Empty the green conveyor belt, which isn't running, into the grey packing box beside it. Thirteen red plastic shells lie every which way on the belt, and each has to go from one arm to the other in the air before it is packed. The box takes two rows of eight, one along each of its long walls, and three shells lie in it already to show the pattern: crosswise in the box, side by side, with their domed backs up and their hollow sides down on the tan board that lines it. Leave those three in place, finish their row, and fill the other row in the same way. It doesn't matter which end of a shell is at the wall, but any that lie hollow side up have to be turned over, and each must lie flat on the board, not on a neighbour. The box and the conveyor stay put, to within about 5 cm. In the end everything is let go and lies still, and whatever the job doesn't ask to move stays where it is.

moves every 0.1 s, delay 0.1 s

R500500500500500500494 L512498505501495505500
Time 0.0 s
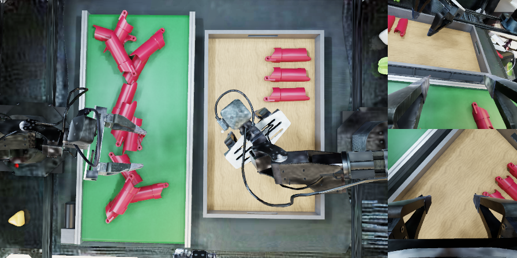C587 R525693266481590538425512435065 L466667249594531487497470405064

R500500500500500500494 L523494509502490509500
L528493507502488513500
L527493504501487515500
L522496497500488518500
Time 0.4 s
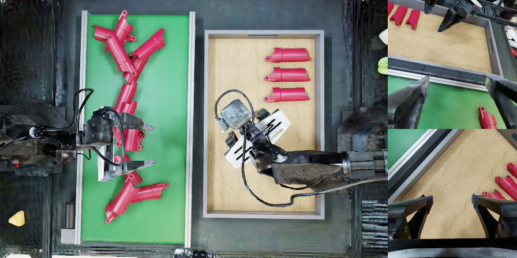C587 R525693266481590538425512435060 L473669251590544498511473404064

L516498491500490519500
L508500482499493520500
L504501478499495521500
L498500472499498521500
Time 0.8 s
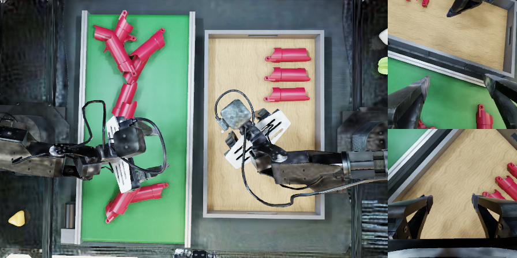C587 R525693266481590538425512435060 L478672248575566509529479407064

L494500469499499521500
L489499465499501521500
L486497463499503520500
L482495462499504520500
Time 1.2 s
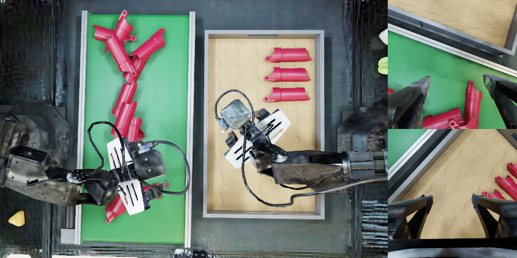C587 R525693266481590538425512435060 L475675237552585509536488407064

L480494463498505519500
L487492475498504512500
L488490479499504510500
L488489482499504509500
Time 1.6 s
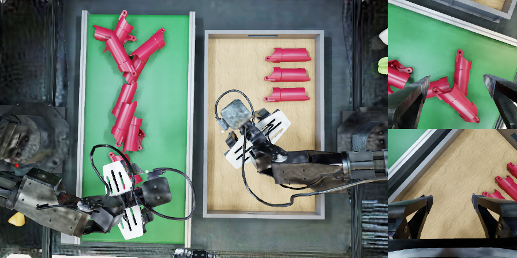C587 R525693266481590538425512435060 L468677226532595507533496406064

L487490481499505509500
L490490483499504506500
L492490487499503505500
L494489489499503503500
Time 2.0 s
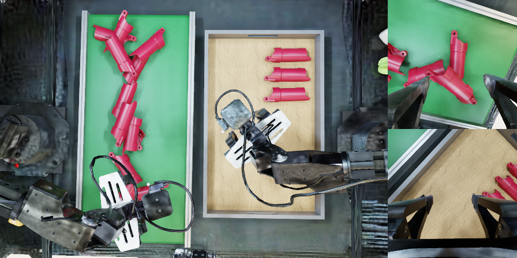C587 R525693266481590538425512435060 L463677220520598506530500405064

L496490491499503502500
L497490492499503502500
L498490493499502501500
L498490493499502501500
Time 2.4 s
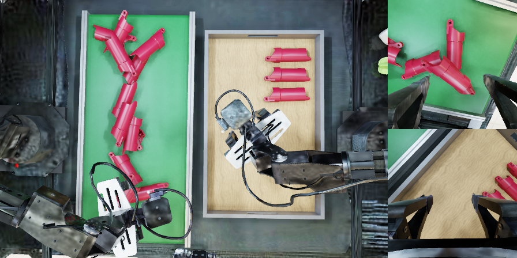C587 R525693266481590538425512435060 L460676217514599506528501404064

L498489492498502501500
L499490495
L501490498
L503491499
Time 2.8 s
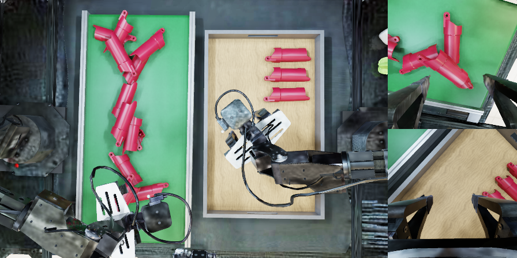C587 R525693266481590538425512435060 L459676216510599505527502404064

L503491499499501497500
L503491499499501497500
L502492499
L502493500
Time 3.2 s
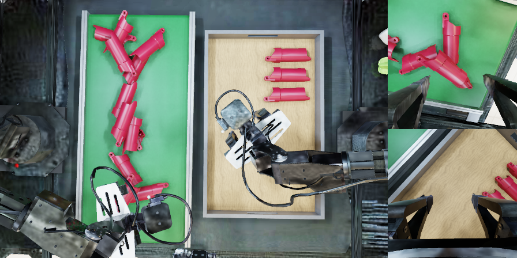C587 R525693266481590538425512435060 L459675215511599504526501404064

L501495500
L500498501
L500499500
hold
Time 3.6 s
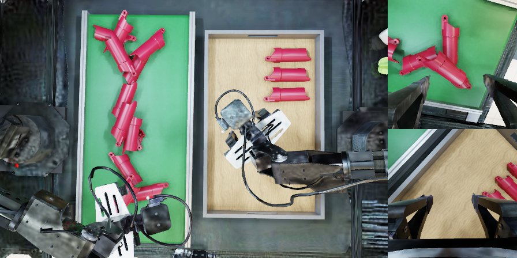C587 R525693266481590538425512435060 L460674215513599504526500403064

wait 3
R494498493501493498500 L496505506499492501495
R489496486501485496500 L493509512498484501495
R486493480502480495500 L492512514497479501500
R485491478501479496500 L492514516497477501500
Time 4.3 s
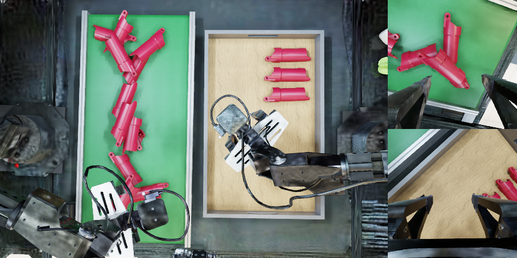C587 R524693264481591538433516427060 L458674216513599504535499406060

R485490478502479496500 L493515514497476502500
R485490479502479496500 L493515513496476502500
R486490477502479496500 L493515512496477502500
R486490477502479496500 L493515513497477501500
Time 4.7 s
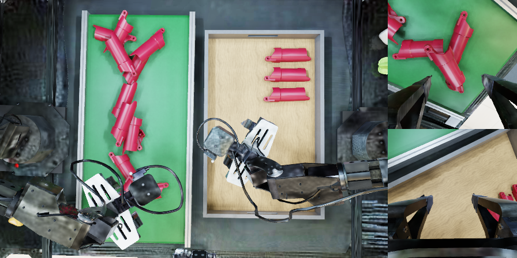C587 R521691258478591535456522413060 L457678220512599503559495420060

R487490477502480496500 L493517512497478502500
R488490477502480496500 L492518512497478502500
R488491478502480497500 L494527511498481503500
R488490477502480497500 L496535510499484504500
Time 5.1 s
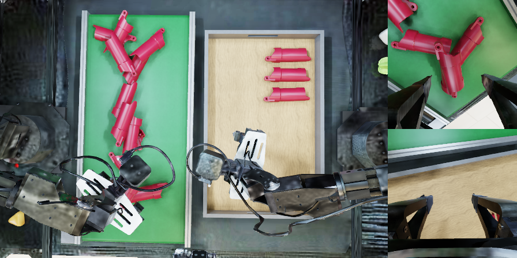C587 R518689252475591532481528406060 L456682224511599502577492437060

R489489477501480497500 L498539507500490503500
R490489477501480497500 L499540506500494503500
R490490477502481498500 L498534505500497503500
R490490477502481498500 L497528505501498503500
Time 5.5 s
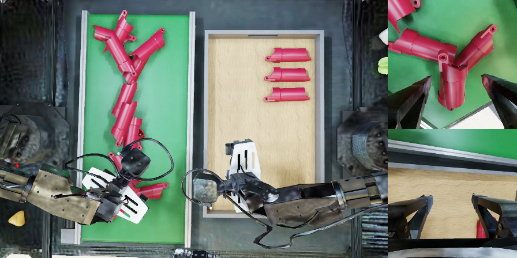C587 R515687247473592529507532405060 L456692225511599501583492445060

R491489476502481498500 L496522504
R492489477502481498500 L495519504
R492489477502481498500 L498511502500499502500
R492490477502482498500 L502505500500499500500
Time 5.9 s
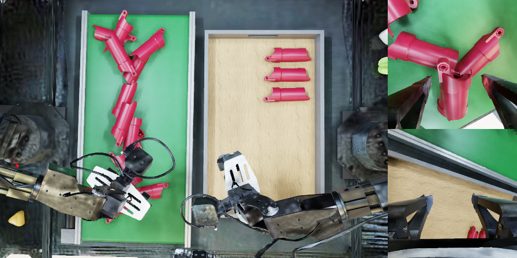C587 R513684241471592526531535411060 L456697225510599501583492445060

R492490477502482498500 L501503500
R493490477502482498500 L501504501
R494490476502482499500 L500504501500499501460
R494488477501482499500 L500504501500499501460
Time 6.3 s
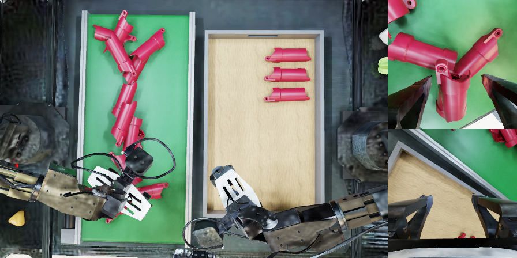C587 R511682235470592523552536423060 L457697225511599501583491445053

R494489477502482499500 L499504501500499502460
R495489478502483499500 L498504501500499502462
R495490478502483499500 L499503501500499501462
R495490478501483499500 L499503501500500501462
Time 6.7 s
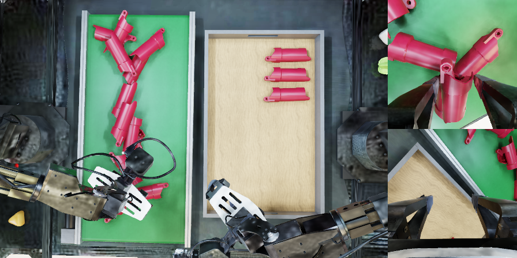C587 R509680229468593520569537438060 L457698225511599501583491445039

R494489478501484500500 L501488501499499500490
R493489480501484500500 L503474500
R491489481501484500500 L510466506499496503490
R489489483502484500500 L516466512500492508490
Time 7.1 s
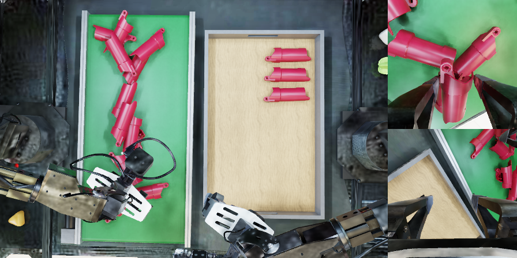C587 R507678224467593517581538455060 L457694225509600501584493446033

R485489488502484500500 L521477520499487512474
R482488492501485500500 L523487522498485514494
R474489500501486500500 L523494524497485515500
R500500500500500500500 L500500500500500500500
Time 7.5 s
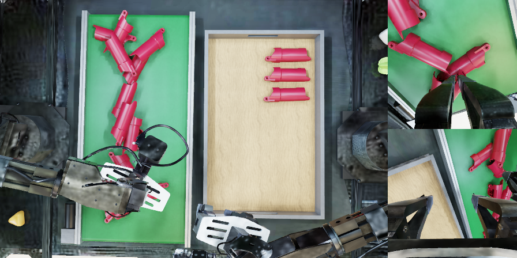C587 R502676221466593514589537475060 L464688231494600500591505460000

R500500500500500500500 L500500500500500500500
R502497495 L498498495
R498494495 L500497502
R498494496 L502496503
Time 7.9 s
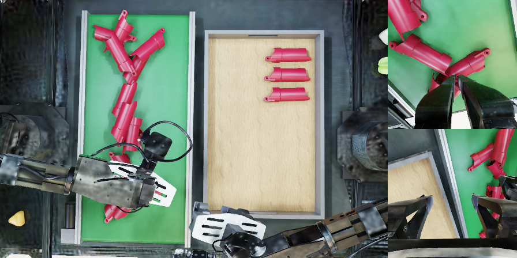C587 R501678222467593516590536477060 L465689231491600499592508461000

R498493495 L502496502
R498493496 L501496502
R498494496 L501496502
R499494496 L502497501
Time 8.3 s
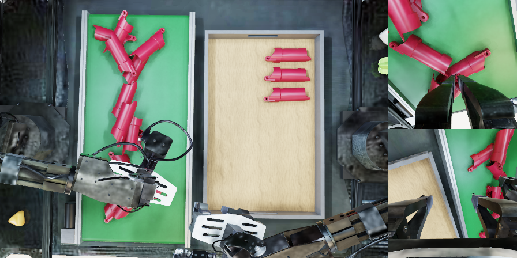C587 R501677222466593515590536477060 L465689231491600499592508462000

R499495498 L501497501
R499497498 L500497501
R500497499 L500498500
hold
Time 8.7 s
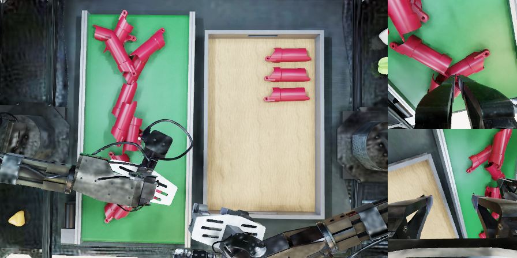C587 R501677221466593514590537477060 L465688232491600499592508462000

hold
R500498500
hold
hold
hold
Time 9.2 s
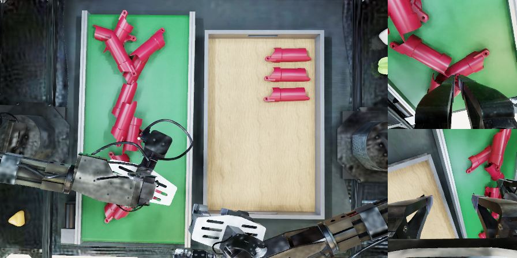C587 R501676221466593514590537477060 L465688232492600499592507462000

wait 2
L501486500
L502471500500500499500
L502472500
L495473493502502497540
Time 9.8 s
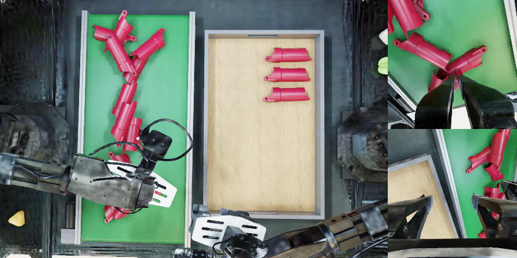C587 R501676221465593514590537477060 L466683232492600499592507462000

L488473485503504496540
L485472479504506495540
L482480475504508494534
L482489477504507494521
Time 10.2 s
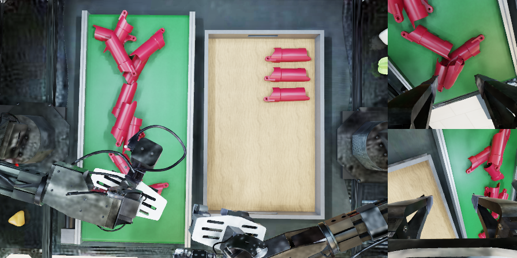C587 R501676221465593514590537477060 L462673228497600503591504458049

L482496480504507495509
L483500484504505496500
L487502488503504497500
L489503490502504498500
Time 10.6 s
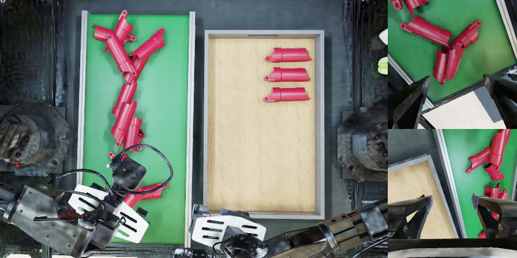C587 R501676221465593514590537477060 L457669221505600506588498453064

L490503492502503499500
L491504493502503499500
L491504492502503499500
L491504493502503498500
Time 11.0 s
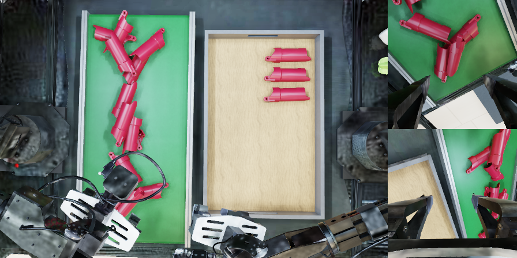C587 R501676221465593514590537477060 L455669219509599508586496450064

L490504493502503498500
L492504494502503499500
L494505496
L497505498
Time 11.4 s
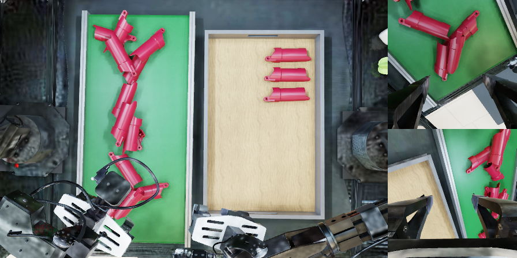C587 R501676221465593514590537477060 L453668217512599508585494448064

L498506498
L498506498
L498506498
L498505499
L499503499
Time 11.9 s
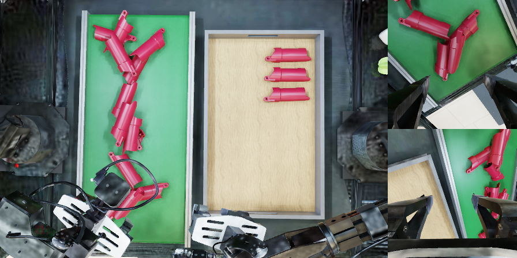C587 R501676221465593514590537477060 L452669217512599509585494447064

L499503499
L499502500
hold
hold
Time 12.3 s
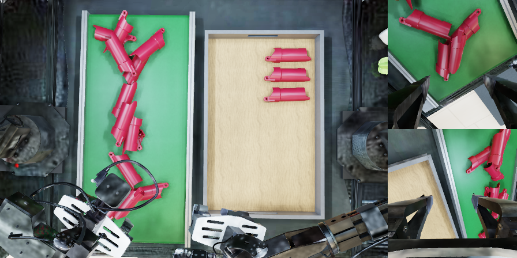C587 R501676221465593514590537477060 L452669217511599509585495447064

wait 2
R504500500 L501507506497492501492
R508500500 L502512512495485501492
R510500499 L502516518493480501495
R508500499 L502516520492478501500
R506501499500500500500 L501516519492477500500
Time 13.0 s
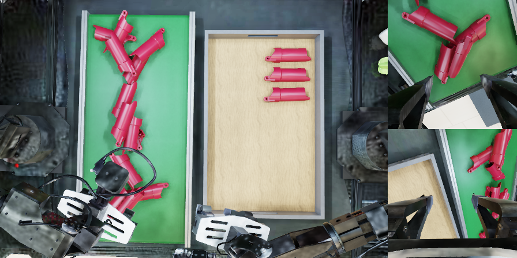C587 R503676221465593514590537478060 L452674221508599506592495462057

R505502500 L500516517492477500500
R505501500 L499516517493477500500
R506501500 L498516517493478501500
R505500501 L498515517493478501500
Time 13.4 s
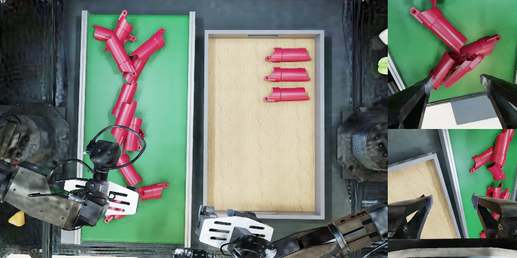C587 R504676221465593514590537478060 L452681227506600500599494489057

R505501501 L497515517493477501500
R506501500 L497515516493477500500
R506502500 L496514515493478500500
R505501500 L497513515493478500500
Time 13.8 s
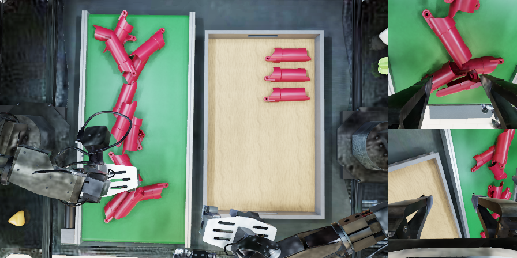C587 R506675221465593514590537478060 L450687233506600494599495516057

R505501500500500500500 L496513514493478501500
R506502500 L496515514493478501500
R506502500 L496514513494478500500
R506502501 L497522512495480501500
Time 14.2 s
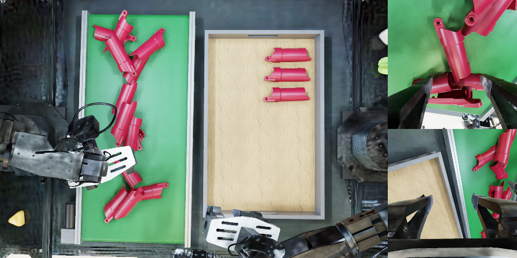C587 R508675221465593513590537478060 L448692239507599489591498541057

R506501501 L498527509495481502500
R506502500 L500534503496487502500
R506502500 L501536497497493501500
R506502501501500499500 L501531496498497501500
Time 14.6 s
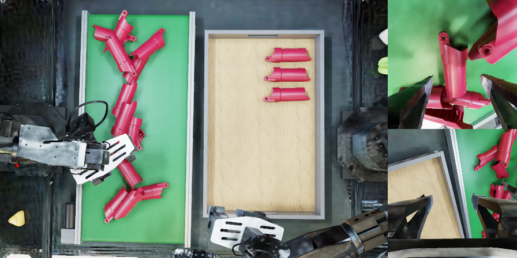C587 R509675221465593513590537479060 L448701241509599486583501556057

R506501501 L500525496
R505501503 L499518497
R504500504 L498515498
R501499504501499500500 L499507500500500500500
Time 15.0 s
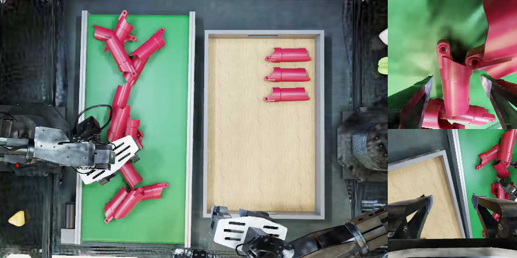C587 R511675221466593514591537479060 L448709240509599485581501558057

R496498504 L500500500
R495500505
R494499504501499499500
R492499505
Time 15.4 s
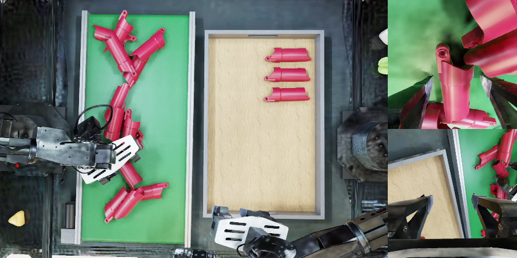C587 R511674221465593514591537481060 L448710241509599486581501558057

R491500504502500499500
R491501504
R491501504501500499500
R490501504 L500500499500499499460
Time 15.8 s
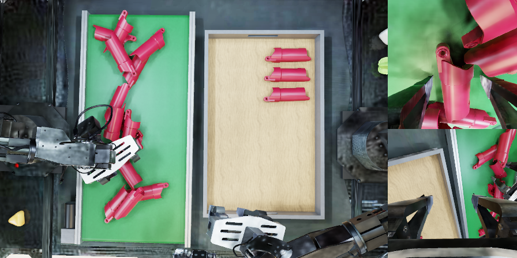C587 R509673222466593514591537482060 L448710240509599486582501558057

R490500504501499499500 L500501500500499499460
R490501505 L501500499500499499460
R490501504 L500500499500500500462
R490501504501500500500 L500500499500500500462
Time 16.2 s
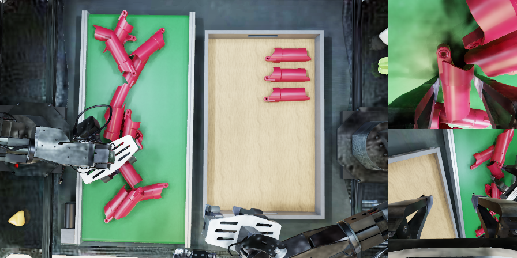C587 R507672223466593514592536484060 L448710241510599486581501558039

R490500504 L500500500500500500462
R490500504501500499500 L506487499500500498490
R490501504 L513472497499500496490
R492501504501500499500 L514471497499500496490
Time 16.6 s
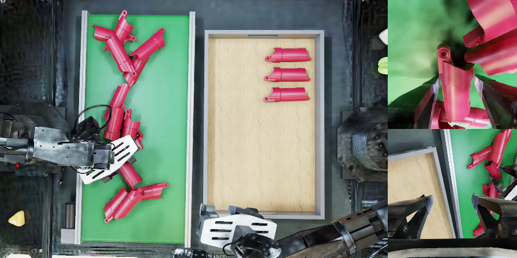C587 R504671223466593515592536485060 L448708240510598485581500558039

R492501504 L512466498
R491502504 L510461499
R491501505501500500500 L508455499
R493502504 L506468499
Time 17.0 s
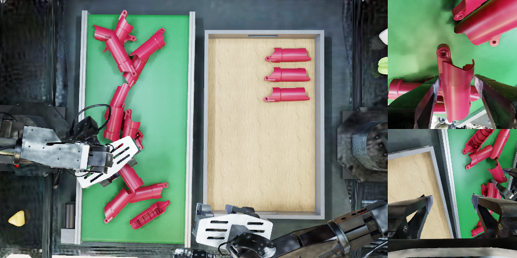C587 R502671224466593515592536486060 L451697239512598485581499559039

R492502504 L507468501500503501490
R491501504501499499500 L510463503500504503490
R490500506 L512458506500505504490
R489500507 L518460508500508506490
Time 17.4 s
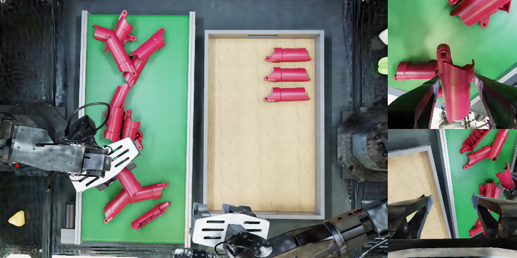C587 R501670224466593515592536488060 L453686239509598484583501555039

R487501506501500500500 L525462510499512508490
R490501506 L523471509499511507490
R487500507501499499500 L527481511497512508490
R484500507 L532489513496515509490
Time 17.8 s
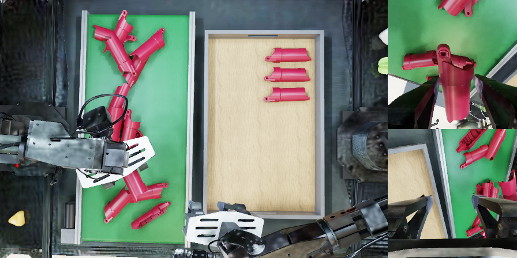C587 R498670225466593516593536489060 L460676241497599483590510543039

R479500511501499499500 L536499515494517510490
R477499512502498499500 L536506516492518510490
R473501518502497499500 L533513516491517510490
R472502521502497499500 L528513516491514509490
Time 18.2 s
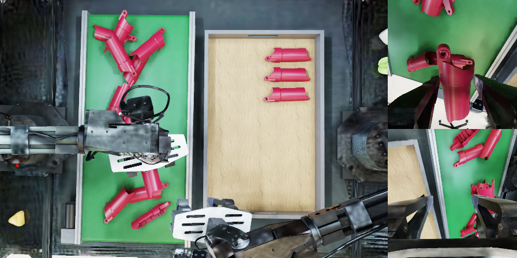C587 R491669228466593516593535493060 L471678244479595478594525521039

R476502520 L521510513493510506490
R482504520 L515505511494507503490
R488506517501500500500 L511501510496504501490
R491508515 L510498509497503500490
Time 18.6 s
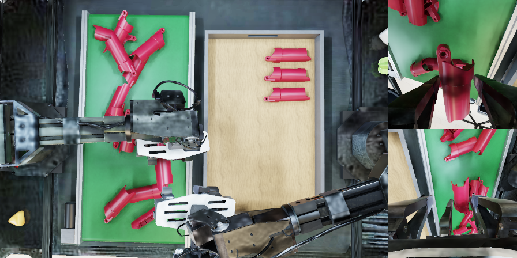C587 R485670234467593517594535496060 L478683246468591474593535506039

R492507515 L508498508498502499490
R494508513 L507497507498502499490
R495509512 L506497507
R496509511 L506496507498501499490
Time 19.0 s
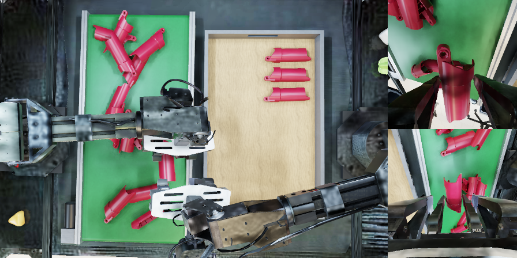C587 R482670237466592517593536497060 L480685247465590473593537502039

R496509512 L506496508498501499490
R496510512500500498500 L506496507
R497509508 L505495507499500499490
R498508506 L504494505
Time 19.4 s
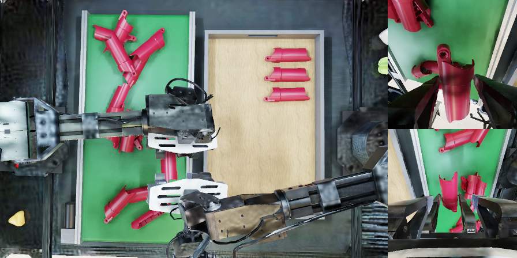C587 R481672240466592517594535497060 L481686248463589472593538499039

R499505504 L503494505
R499505503 L502494505
R499504503 L503493505
R499505504 L502494505
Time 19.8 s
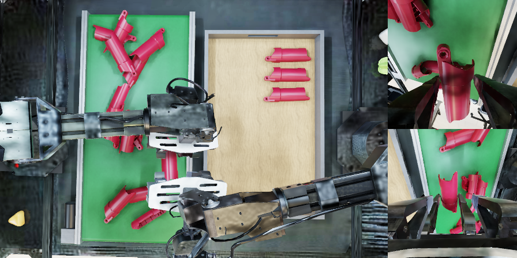C587 R481672240466593516594535497060 L481686248463589472592538499039

R499503503 L501496503
R500503503 L501497501
R500502501 L500497499
L500497500
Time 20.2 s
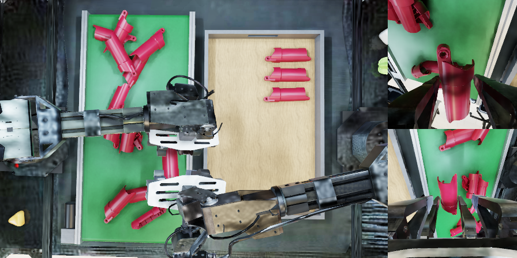C587 R481673241467593517594534497060 L482685249464589471593537499039

L500497500
L500498500
L500498500
hold
hold
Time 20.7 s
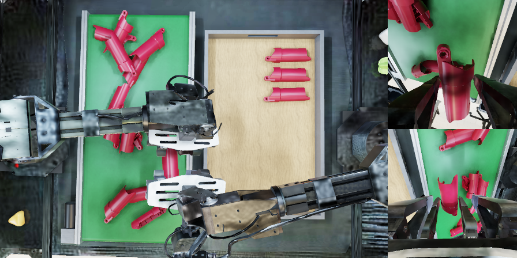C587 R481673241467593517594534497060 L482685249465589471593537499039

hold
hold
hold
R500508498501500505500
R500518495501499510500
